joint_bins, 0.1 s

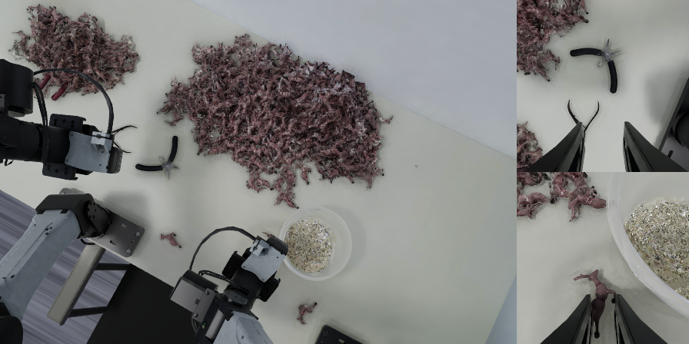R joints 90 107 55 -43 42 97, 112 -35 20, 67 -7 -74, -9 -100 2, 21. L joints 29 52 46 -79 21 100, 139 316 135, 24 -28 -93, -94 -32 -14, 36. Camera 152 6 753, 13 6 -99, 45 -89 0

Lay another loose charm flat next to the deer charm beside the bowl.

128 127 132 122 128 128 41 128 128 128 128 128 128 95
